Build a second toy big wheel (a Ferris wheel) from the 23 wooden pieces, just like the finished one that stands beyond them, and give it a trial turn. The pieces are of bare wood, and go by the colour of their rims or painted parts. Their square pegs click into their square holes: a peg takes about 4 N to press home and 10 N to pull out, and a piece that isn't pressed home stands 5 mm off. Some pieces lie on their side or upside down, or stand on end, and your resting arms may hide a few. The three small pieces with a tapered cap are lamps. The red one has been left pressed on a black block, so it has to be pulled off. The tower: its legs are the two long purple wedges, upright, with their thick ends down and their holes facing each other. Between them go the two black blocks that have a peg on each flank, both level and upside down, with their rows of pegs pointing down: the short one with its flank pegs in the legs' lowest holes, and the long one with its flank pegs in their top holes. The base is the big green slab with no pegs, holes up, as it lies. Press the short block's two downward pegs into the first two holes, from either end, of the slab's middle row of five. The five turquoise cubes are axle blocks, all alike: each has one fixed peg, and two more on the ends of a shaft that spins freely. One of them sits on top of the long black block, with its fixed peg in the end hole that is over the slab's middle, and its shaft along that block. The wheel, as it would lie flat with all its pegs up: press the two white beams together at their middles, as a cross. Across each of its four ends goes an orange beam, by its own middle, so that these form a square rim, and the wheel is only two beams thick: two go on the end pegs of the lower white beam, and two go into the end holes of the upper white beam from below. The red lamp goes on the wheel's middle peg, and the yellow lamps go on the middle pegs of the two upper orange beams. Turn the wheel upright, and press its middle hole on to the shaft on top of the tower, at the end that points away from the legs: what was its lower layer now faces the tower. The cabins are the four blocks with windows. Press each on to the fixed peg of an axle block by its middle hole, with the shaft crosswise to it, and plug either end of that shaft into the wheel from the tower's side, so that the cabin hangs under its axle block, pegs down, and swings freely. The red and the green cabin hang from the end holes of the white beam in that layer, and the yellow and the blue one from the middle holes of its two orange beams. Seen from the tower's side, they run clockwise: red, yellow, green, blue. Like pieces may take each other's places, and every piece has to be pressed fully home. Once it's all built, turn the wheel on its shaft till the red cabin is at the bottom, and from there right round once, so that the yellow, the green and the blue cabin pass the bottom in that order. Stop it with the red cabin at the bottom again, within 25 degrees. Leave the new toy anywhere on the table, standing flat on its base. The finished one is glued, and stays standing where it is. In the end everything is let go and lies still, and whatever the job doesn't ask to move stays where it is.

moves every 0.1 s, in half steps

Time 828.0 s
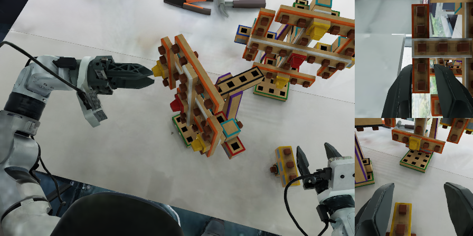C568 R570636285494528596599491509055e561616196 L488600304600499493502600501022e426612274

R501512494497502513500
R501512494497502513500
R501512494497502513500
R499506496496502511500
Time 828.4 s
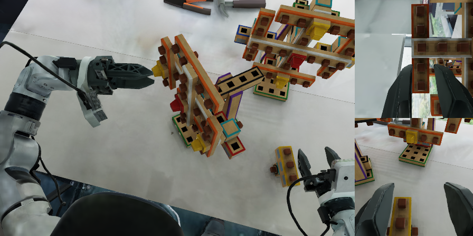C568 R572638283495531595600498506055e561616196 L488600304600499493502600501022e426612274

R495502497500500508500
R494498499
R494494501
R492494502
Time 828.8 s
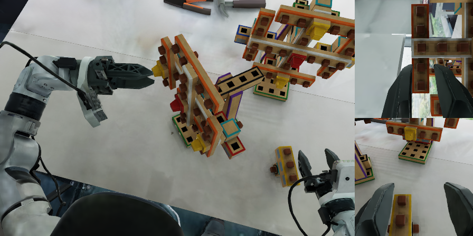C568 R572639283495532595600500506055e561616196 L488600304600499493502600501022e426612274

R492494502
R492494502
R494496501
R496498501
